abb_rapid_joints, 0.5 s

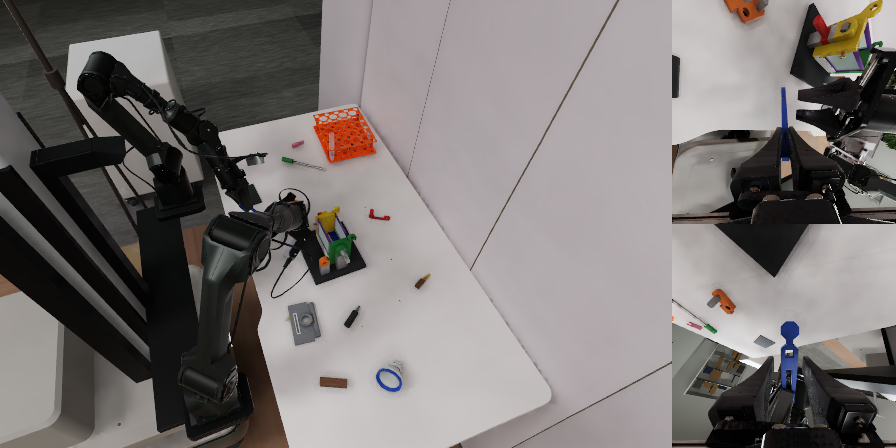R joints 45 119 -71 61 41 47, 213 103 86, -21 65 -73, -76 -58 -29, 36. L joints -15 68 -14 -66 31 18, 170 153 113, 26 -56 -79, 31 -72 62, 7. Camera 134 -627 959, 22 58 -78, 93 -36 0
T_ROB_R: MoveAbsJ [45.2,119.2,-70.8,60.7,41.1,47.0], vmax, fine, tool0;
T_ROB_R: g_MoveTo 36.2;
T_ROB_L: MoveAbsJ [-15.0,67.7,-14.4,-65.7,30.7,17.9], vmax, fine, tool0;
T_ROB_L: g_MoveTo 7.5;

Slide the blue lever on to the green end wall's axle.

T_ROB_R: MoveAbsJ [45.1,118.5,-70.2,60.1,41.0,47.8], vmax, fine, tool0;
T_ROB_R: g_MoveTo 36.7;
T_ROB_L: MoveAbsJ [-15.0,67.6,-14.4,-65.7,30.7,18.0], vmax, fine, tool0;
T_ROB_L: g_MoveTo 0.0;
